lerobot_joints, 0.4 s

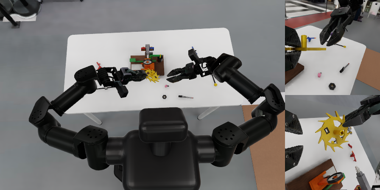R joints -60 -62 70 -103 -63 31 48, 418 -95 180, -4 84 -54, 91 -19 -36, 24. L joints -48 65 -61 -114 -12 -22 -31, 416 38 222, 22 -83 -51, -38 41 -83, 6. Camera -24 57 1250, 30 0 -95, -2 -100 -1
{"right_j1.pos": -59.6, "right_j2.pos": -62.0, "right_j3.pos": 69.7, "right_j4.pos": -102.5, "right_j5.pos": -63.0, "right_j6.pos": 31.3, "right_j7.pos": 47.7, "right_grip.pos": 25, "left_j1.pos": -47.7, "left_j2.pos": 64.6, "left_j3.pos": -61.1, "left_j4.pos": -113.8, "left_j5.pos": -12.1, "left_j6.pos": -22.2, "left_j7.pos": -30.7, "left_grip.pos": 6}

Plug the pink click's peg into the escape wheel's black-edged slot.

{"right_j1.pos": -61.7, "right_j2.pos": -58.3, "right_j3.pos": 72.9, "right_j4.pos": -97.7, "right_j5.pos": -51.1, "right_j6.pos": 26.8, "right_j7.pos": 55.0, "right_grip.pos": 25, "left_j1.pos": -47.8, "left_j2.pos": 64.5, "left_j3.pos": -61.0, "left_j4.pos": -113.9, "left_j5.pos": -12.0, "left_j6.pos": -22.1, "left_j7.pos": -30.8, "left_grip.pos": 0}
